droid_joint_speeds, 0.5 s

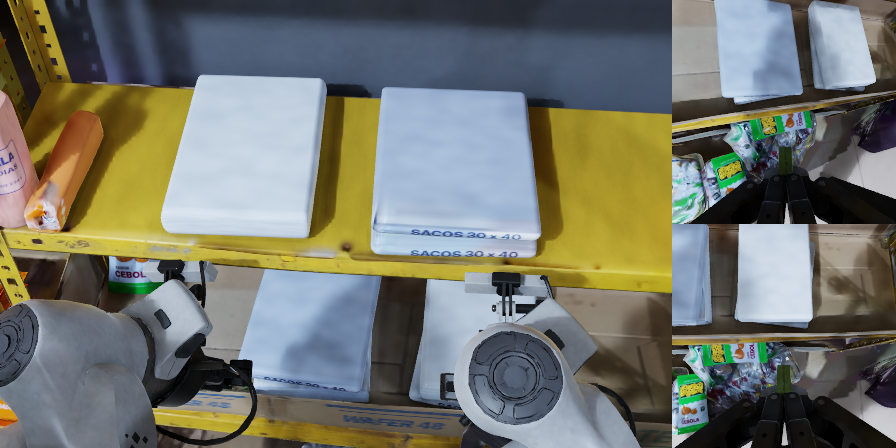R joints -4 -37 34 -169 -2 160 36, 391 -169 232, 49 -12 -86, -8 -99 9, 0. L joints -47 -28 24 -169 -35 176 22, 407 124 224, 41 -42 -80, -23 -90 36, 0. Camera -125 -9 1078, 67 2 -74, 2 -100 -1

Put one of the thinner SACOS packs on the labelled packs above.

[-0.53, 0.28, 0.68, 0.05, -0.18, 0.45, 0.40, 1.00, -1.19, 0.04, 1.12, 0.05, -0.16, 0.48, 0.27, 1.00]
